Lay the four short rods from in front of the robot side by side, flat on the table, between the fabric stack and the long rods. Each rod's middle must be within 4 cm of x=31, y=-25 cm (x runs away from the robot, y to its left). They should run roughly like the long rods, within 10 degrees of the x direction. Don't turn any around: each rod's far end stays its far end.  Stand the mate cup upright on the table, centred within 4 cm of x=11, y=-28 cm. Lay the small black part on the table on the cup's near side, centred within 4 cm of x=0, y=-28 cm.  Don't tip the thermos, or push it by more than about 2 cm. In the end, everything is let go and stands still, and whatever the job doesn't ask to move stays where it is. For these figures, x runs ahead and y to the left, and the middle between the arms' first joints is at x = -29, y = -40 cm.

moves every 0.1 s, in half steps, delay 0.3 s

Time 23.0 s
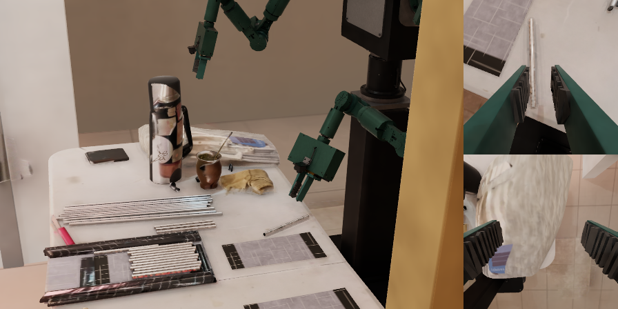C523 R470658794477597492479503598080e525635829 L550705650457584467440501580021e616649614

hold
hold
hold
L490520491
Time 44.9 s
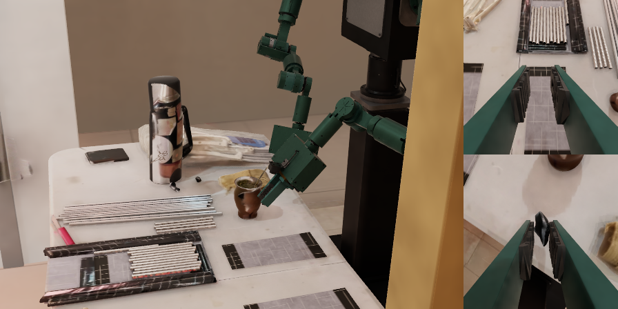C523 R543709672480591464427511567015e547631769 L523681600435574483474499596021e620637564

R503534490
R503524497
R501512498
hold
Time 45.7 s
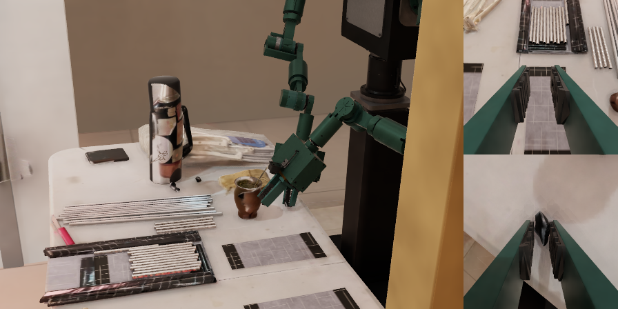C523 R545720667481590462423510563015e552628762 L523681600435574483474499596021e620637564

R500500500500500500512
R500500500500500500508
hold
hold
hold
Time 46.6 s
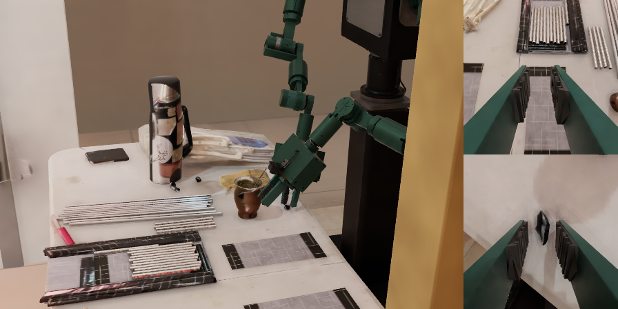C523 R545719667481590462423510563027e551628763 L523681600435574483474499596021e620637564

R493432566
R486426590
R483434601
R481436601
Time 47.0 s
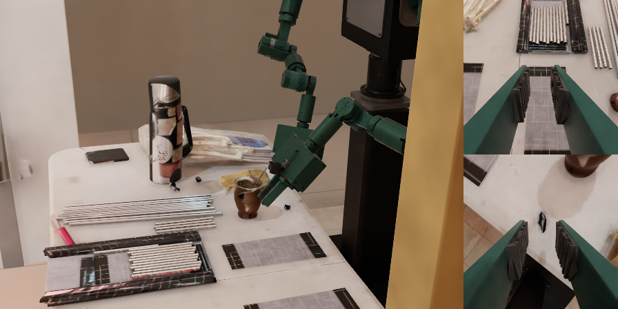C523 R546702674481590461423511562027e544632773 L523681600435574483474499596021e620637564

R484452576
R488468553e484506537
R495484526e499506518
R500498508
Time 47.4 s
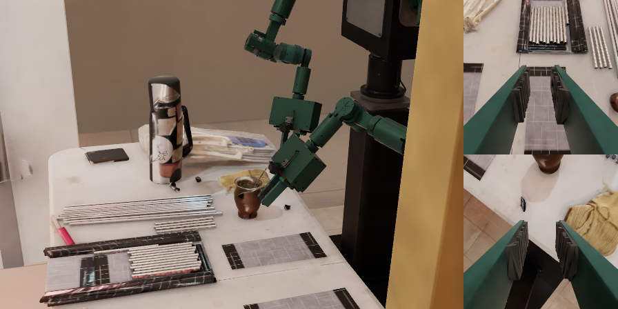C523 R543689694481590462423510563027e535635786 L523681600435574483474499596021e620637564

hold
hold
hold
hold
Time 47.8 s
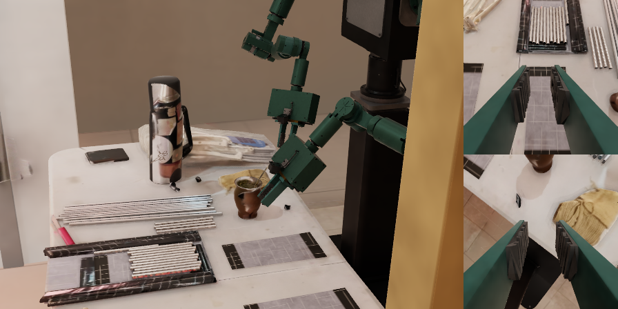C523 R543687696481590461423511562027e533635790 L523681600435574483474499596021e620637564

hold
hold
hold
hold
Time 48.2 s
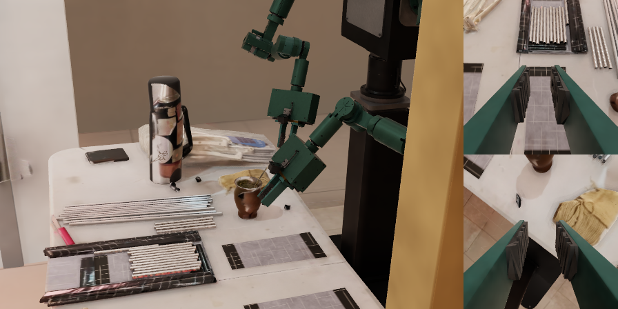C523 R543687696481590461423511562027e533635790 L523681600435574483474499596021e620637564

hold
hold
hold
hold
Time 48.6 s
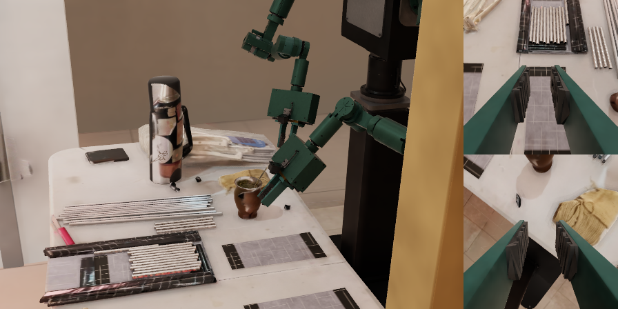C523 R543687697481590461423511562027e533635790 L523681600435574483474499596021e620637564

hold
hold
hold
hold
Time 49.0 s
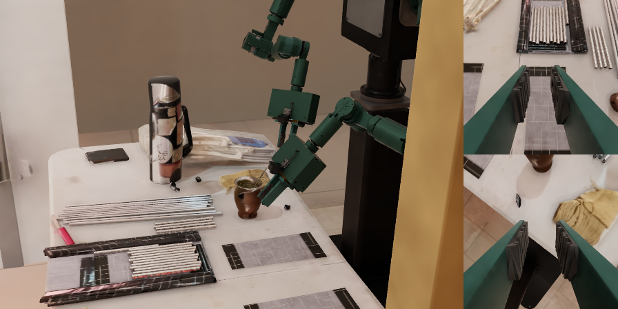C523 R543687697481590461423511562027e533635790 L523681600435574483474499596021e620637564

done
